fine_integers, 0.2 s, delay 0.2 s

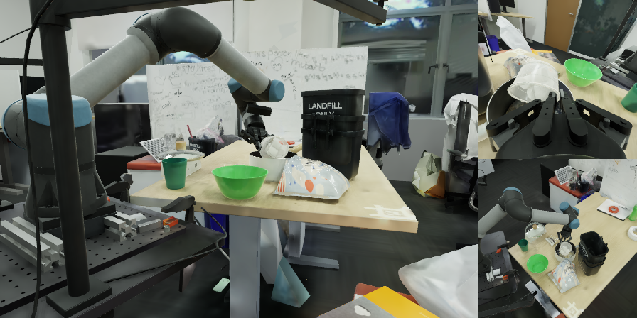R 613 1 106, -56 -72 -42, -82 54 17, 6. Camera -204 -704 278, 70 69 -20, 70 -71 0
61335,138,10564,10616,-17324,4564,599

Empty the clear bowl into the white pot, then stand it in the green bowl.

61307,180,10346,10194,-16190,5192,35
